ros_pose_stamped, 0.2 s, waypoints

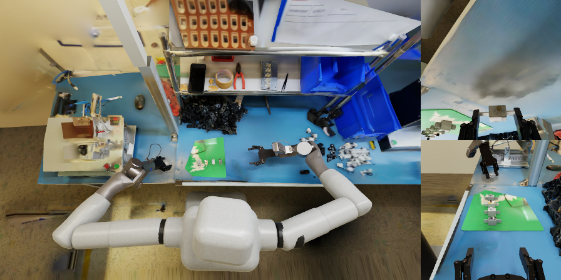R 354 -170 99, -8 94 -35, 100 8 0, 69. L 323 286 34, 33 -37 -87, 70 72 -4, 51. Camera 72 30 1203, 32 1 -95, 3 -100 -1
right_pose: {position: {x: 0.3537, y: -0.1701, z: 0.0991}, orientation: {x: -0.555, y: -0.604, z: -0.388, w: 0.420}}
right_gripper: {position: 0.0688}
left_pose: {position: {x: 0.3228, y: 0.2861, z: 0.0337}, orientation: {x: 0.358, y: 0.898, z: -0.113, w: 0.228}}
left_gripper: {position: 0.0513}

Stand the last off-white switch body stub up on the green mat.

right_pose: {position: {x: 0.3536, y: -0.1698, z: 0.0992}, orientation: {x: -0.555, y: -0.604, z: -0.389, w: 0.419}}
right_gripper: {position: 0.0696}
left_pose: {position: {x: 0.3304, y: 0.2780, z: 0.0376}, orientation: {x: 0.330, y: 0.905, z: -0.128, w: 0.237}}
left_gripper: {position: 0.0103}
